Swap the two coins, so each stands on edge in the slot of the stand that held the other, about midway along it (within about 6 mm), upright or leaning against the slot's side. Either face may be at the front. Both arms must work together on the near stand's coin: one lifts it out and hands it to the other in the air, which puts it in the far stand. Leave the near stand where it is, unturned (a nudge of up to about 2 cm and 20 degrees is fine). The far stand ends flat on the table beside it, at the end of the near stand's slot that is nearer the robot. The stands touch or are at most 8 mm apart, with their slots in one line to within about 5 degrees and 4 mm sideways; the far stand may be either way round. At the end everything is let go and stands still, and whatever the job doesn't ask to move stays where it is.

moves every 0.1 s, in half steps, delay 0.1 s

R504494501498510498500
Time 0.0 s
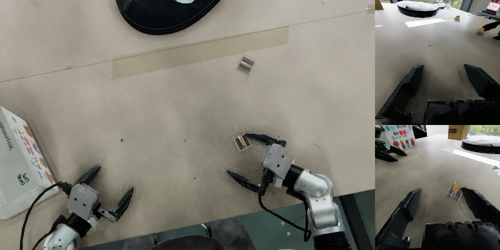C578 R523750289415532543547507588082e565725223 L461752277553536577584486448082e444730198

R506488501497520495500
R509482504497530493500
R510478508498534491500
R510476512500536492482
R510478512500536492482
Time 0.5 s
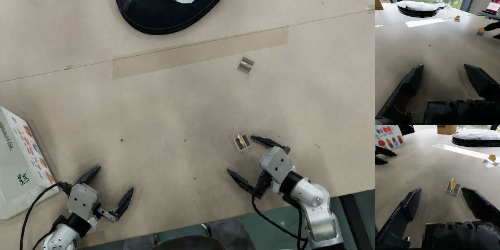C578 R524749289426538556563508578077e565724219 L461752277553536577584486448082e444730198

R510482510500536492478
R510482510500536490487
R508484510500538490482
R508486508498538489487
R507488506498532491486
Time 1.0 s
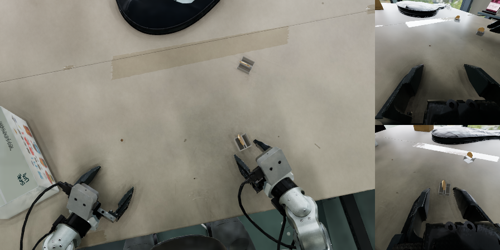C578 R527747291448545573583504556044e561726215 L461752277553536577584486448082e444730198

R507488506500528492491
R503490505501516494500
R499492504503506497500e503500505
R497492503
R494492501
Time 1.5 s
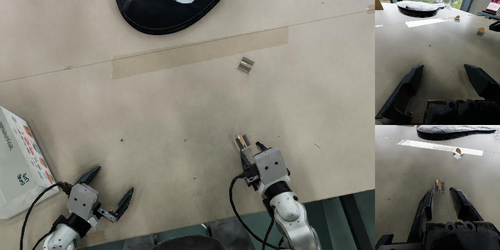C578 R529747292463549579591501542032e558728215 L461752277553536577584486448082e444730198

R496492501
R495492503
R498494502
R498494502
R498496500
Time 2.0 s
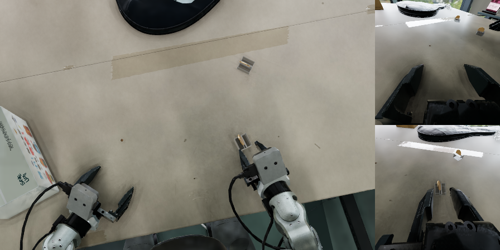C578 R528746292462548579590501543032e558728215 L461752277553536577584486448082e444730198

hold
hold
hold
hold
R498510508
R497516512
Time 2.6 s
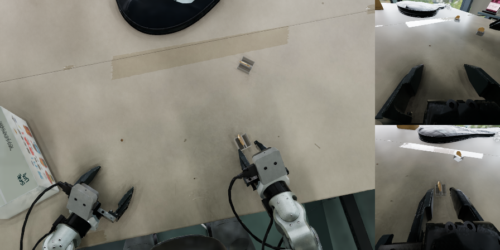C578 R528746292462547580590501543032e558728216 L461752277553536577584486448082e444730198

R499520514
R497516514
R497514514
R497512514
R497510514
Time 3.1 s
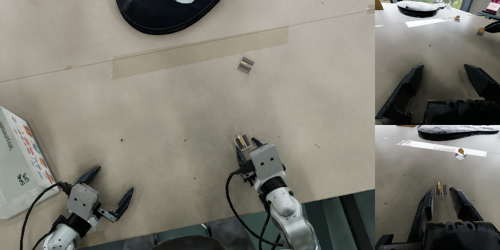C578 R527749295462547579590501543032e558729218 L461752277553536577584486448082e444730198

R495510513
R495508511
R498504508e506500510
R499500504e507498508
R498500502500500502468
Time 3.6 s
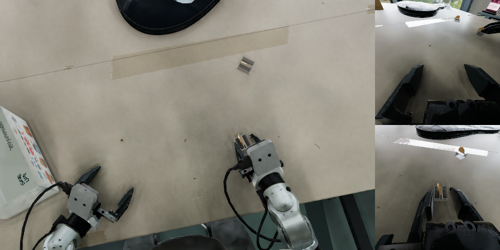C578 R526751297462548580590500543032e558730219 L461752277553536577584486448082e444730198

R498500502500502502468
R500500502500502500483
hold
hold
hold
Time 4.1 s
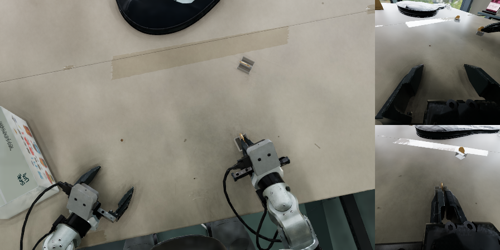C578 R526751297463548580591500542001e558730220 L461752277553536577584486448082e444730198

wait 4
R500488500 L510494502500506500494
R500476500 L521488507502510500494
R496466499500492502499 L538478513504518501485
R492466498500486502499 L549468517506524501487
R483474494502474502499 L555460520508528502482
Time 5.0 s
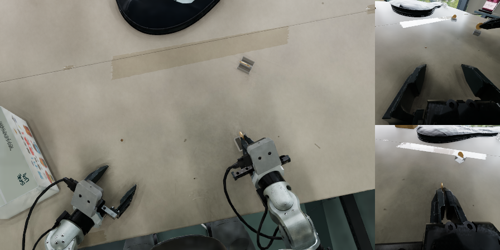C578 R526747297461547579590501544001e559730222 L464751278558537573581486443068e443730200

R475480492503466503499 L557460519506530501488
R471484494503460505499 L558462515506532501483
R473486494503460505499e538472525 L556466514506534501488
R473486494503460507499e537472527 L551470511506536499490
R471486494503458507499 L547472510506536499495
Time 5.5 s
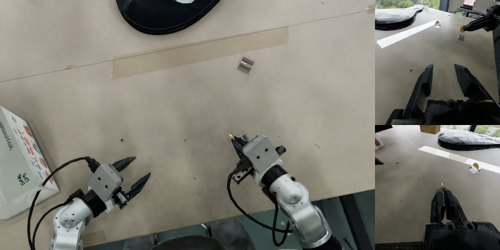C578 R520743295440545566574501567001e565726226 L476744283572535559566490426041e439731211

R469486493503458507499 L541476509506534501495
R473488492503458505499 L539476511506534501500
R474490490503458505499 L535480510506536501495
R475490491503460505499 L531480509508536502500
R475492491503460505499 L529480508508534502500
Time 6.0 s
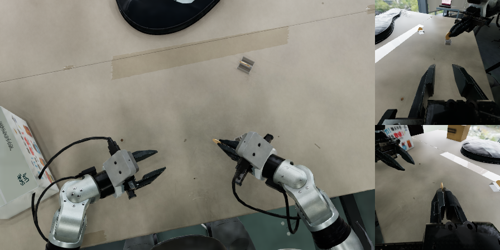C578 R512740293419540543548504588001e570722233 L485740285586534538544492410033e437730224

R477494491503460503499 L528480510510534502500
R479494491503460503499 L528480512510534500495
R483496492503464503499 L526480512510530500495
R491498496504474501499 L518484510508522500500
R493498496502478500499 L517484508508518500500
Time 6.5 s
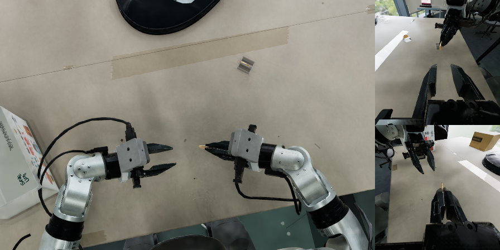C578 R506738290409536519521503598001e569722241 L491738286592534519522494403027e437728234

R492498498502480500499 L514482509508518500500
R492496498504478501499 L516478510510518500500
R494498499504482501499 L512480509508516500500
R494496501504482501499 L512482509508514500500
R492494500504482501499 L510482510508512500500
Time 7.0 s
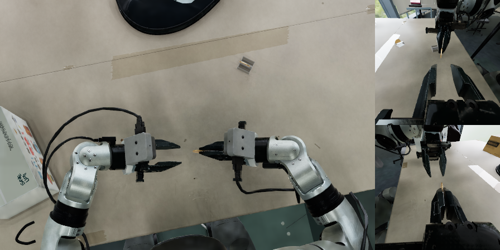C578 R503738288406535502503503600001e568722246 L494737287594535506509495400027e439726240

R495494503502488500499 L508482510510508500500
R501498504 L504484509508504500500
R505498507 L503482507509504498500
R505494507 L503482507509502498500
R503494507 L502480509509502498500
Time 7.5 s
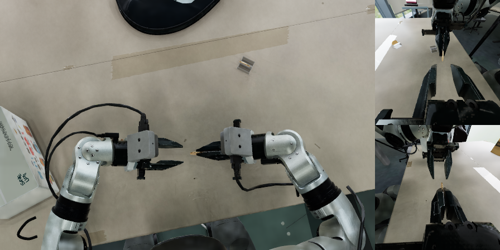C578 R502738288406535495496503600001e567722249 L495737287594535503505495400027e440726242

R503494507 L502480509509502498500
R503494507 L503484507509502498500
R503496505 L501490504
R503498505 L499494504
L500496502
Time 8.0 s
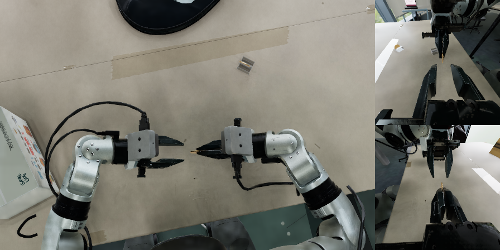C578 R502738288406534496496502600001e567722249 L495735288594534503504499400027e440725243

hold
hold
hold
L510500500
L518502502
L522504501
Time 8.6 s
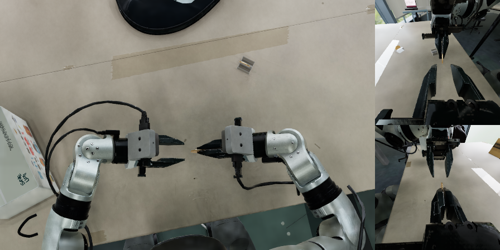C578 R502738288406534496496502600001e567721249 L496735288594533503503500400027e440726243

L520510500
L516510500
L513508499
L513510499
L515510499
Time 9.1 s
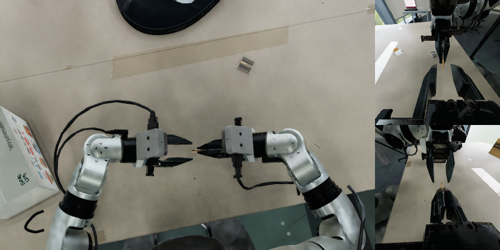C578 R502738288406535496496502600001e567721249 L500735288594533503503500400027e442726244

L513510499
L506508499
L502506498
L500506498
L500506498
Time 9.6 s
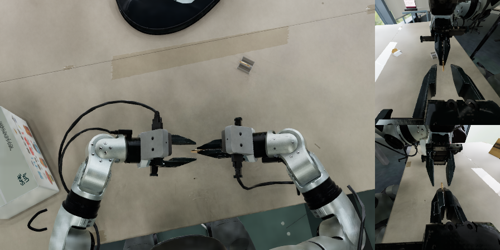C578 R502738288406535496496502600001e567721249 L501736288594533503503500400027e443727244

L502506498498500502472
L502504500498500502472
L500502500500500502487
hold
hold
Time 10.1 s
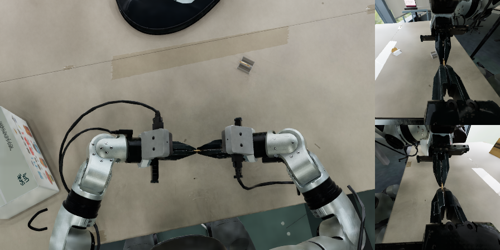C578 R502738288406535495496502600001e567721249 L501736288594534503503499400001e443727244

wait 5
R498500500500500500529
R498500500500500500529
R498500498500500500520
hold
hold
hold
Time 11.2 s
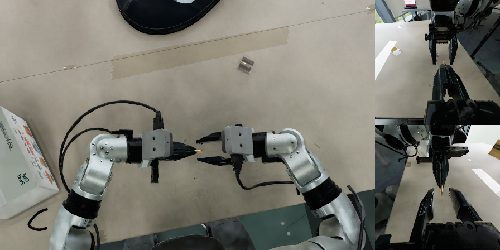C578 R502737288406534496496501600030e567721249 L501736288594535503503499400001e443727244

hold
R520496502
R540488505
R550488532501514496500 L489500495500500502499
R549494556501526494500 L477500491499500504499
R533500546501522494500 L482500490
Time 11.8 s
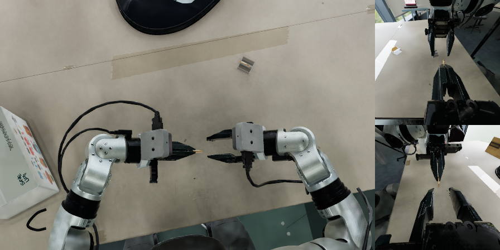C578 R507737290407536498498502600030e569720248 L501737288594535503504500400001e443726244

R533504554502526492500 L481500486498500502499
R534504567502532490500 L473500482497500503499
R532504560502528490500 L474500486
R534508561500530490500 L475498484499500504499
R538510570501534488500 L469500483499500506499
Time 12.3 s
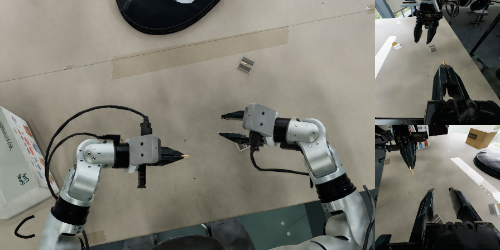C578 R514738301410541516518502598030e569718250 L495737286592539503504500400001e439725241

R534508561500528490500 L473502484
R536510561500530490500 L478500487497500503499
R538512568501534488500 L478500487
R531510556500528490500 L480500489497500503499
R532514558500528490500 L489500494e485488493
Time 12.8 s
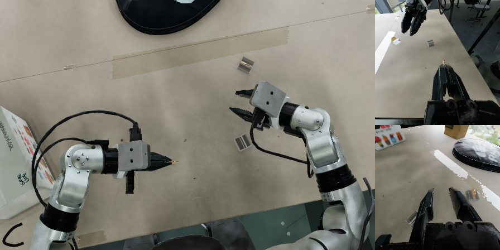C578 R521740315419547535540500592030e568718253 L489737283590543503504500400001e435724238

R535514563500530490500 L497500497e489490495
R533512556500528490500
R529512547500524490500
R525510542500522492500
R522508540502520492500
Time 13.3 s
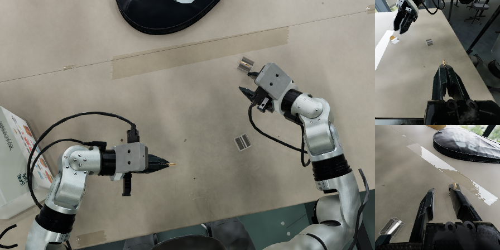C578 R527743327432553551558496581030e565718258 L488737282590544502503499400001e433722238

R519508533501516494500
R516504528501512494500
R512500521501508496500
R508498518501508496500
R506500518501508496500
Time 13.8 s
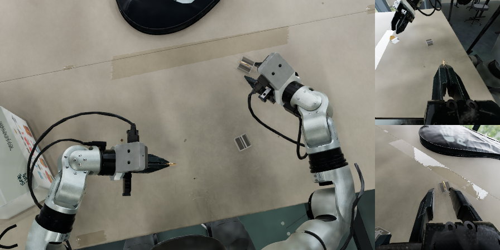C578 R531745332439555557566495575030e563717261 L488737282590544502503499400001e433722238

R508498520503508497500
R510498521503508497500
R508498518503506497500 Le492492498
R503496513 Le492492498
R502494509
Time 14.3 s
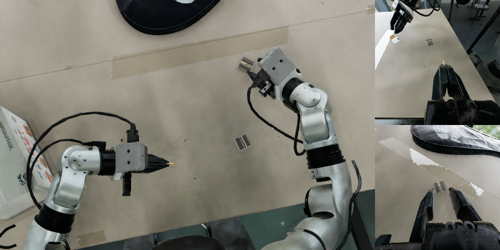C578 R532746335444557560570494571030e562717263 L488737282590544502503499400001e433722238

R499492506
R499492506
R499492506
R499492506
R499492506
R499496504
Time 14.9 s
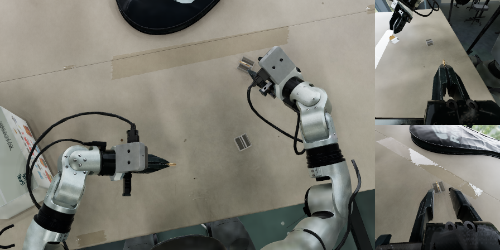C578 R532746336444556561570493571030e561717263 L488737282590544502503499400001e433721238

hold
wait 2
R494510501500498500500
R489518502500496500500
R489518502
R491516504500496500500
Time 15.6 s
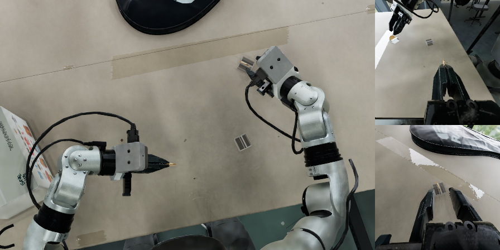C578 R531747337444556561569492572030e560718264 L488737282590544502503499400001e433721238

R490514506
R490514506
R493512505
R492512507
R493510505
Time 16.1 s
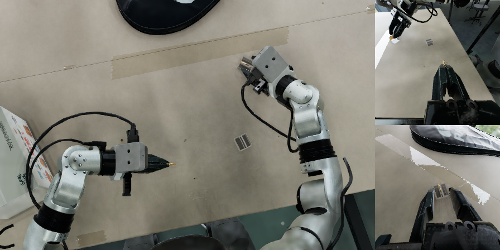C578 R529750338443556560568492572030e558718265 L488737282590544502503499400001e433721238

R496506501498498500482
R498502500498498500482
R498500500500498500490
hold
hold
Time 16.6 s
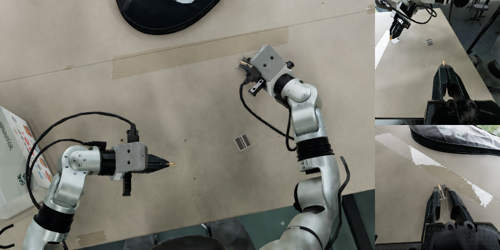C578 R529751339442556560568493573012e557718266 L488737282590544502503499400001e433721238

hold
hold
R500502500500500500495
R500502500500500500495
hold
hold
